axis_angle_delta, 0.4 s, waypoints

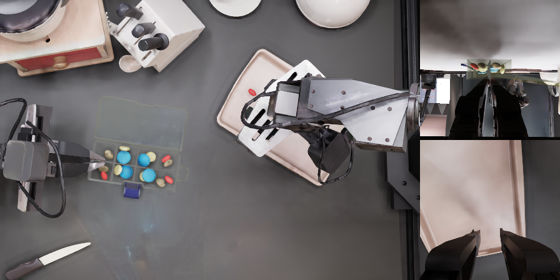R 72 -141 40, 0 1 -100, -75 66 0, 22. L -4 113 37, -9 -90 -43, 100 -10 0, 0. Camera -2 19 702, 4 -12 -99, -1 -99 12

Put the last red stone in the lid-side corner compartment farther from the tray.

right position: 3.5 -0.4 -2.9; rotation: -0.77 0.22 -0.60 2.9; gripper: 2.2
left position: 0.1 0.9 -1.0; rotation: 1.00 0.04 0.08 2.1; gripper: 0.0
